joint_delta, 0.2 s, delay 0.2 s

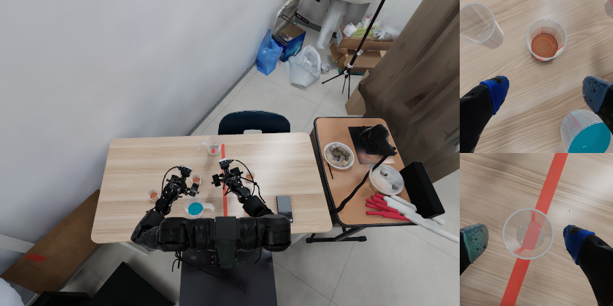R joints 28 1 -40 55 22 -12 -35, 391 1 79, 60 23 -76, 35 -94 -1, 70. L joints -11 -42 28 90 -40 -3 45, 326 173 115, 52 -23 -82, -42 -91 -1, 70. Camera -171 5 1276, 50 -3 -87, -3 -100 2

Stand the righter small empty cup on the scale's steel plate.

R515516459497537480508499 L433533510450500489526501
